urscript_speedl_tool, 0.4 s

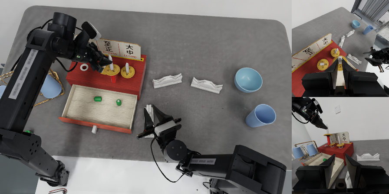R 32 716 247, -43 3 90, 89 20 42, 32. L -116 616 388, 66 72 22, 54 -25 -80, 10. Camera 876, 2 92 38, 100 -2 0

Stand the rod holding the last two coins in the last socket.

speedl(in_tool([-0.001, 0.000, 0.000, 0.00, 0.00, 0.00]), a=5) # right
rq_move(160) # right
speedl(in_tool([-0.032, -0.117, -0.074, 0.18, 0.12, 0.14]), a=5) # left
rq_move(255) # left
